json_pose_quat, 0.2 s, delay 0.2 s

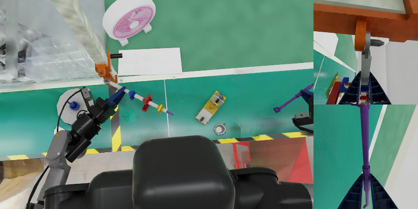R 301 -594 120, 70 15 -70, 64 32 70, 14. L 356 108 186, 68 -73 0, 10 9 99, 14. Camera 129 3 1147, 17 -1 -99, -8 -100 0
{"right": {"position": [0.301, -0.594, 0.120], "rotation": [0.267, 0.513, 0.767, 0.279], "gripper": 0.014}, "left": {"position": [0.356, 0.108, 0.186], "rotation": [0.675, 0.638, 0.302, 0.215], "gripper": 0.014}}

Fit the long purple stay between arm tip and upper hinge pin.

{"right": {"rotation": [0.267, 0.513, 0.766, 0.279], "gripper": 0.000}, "left": {"position": [0.351, 0.111, 0.187], "rotation": [0.687, 0.647, 0.282, 0.175], "gripper": 0.000}}
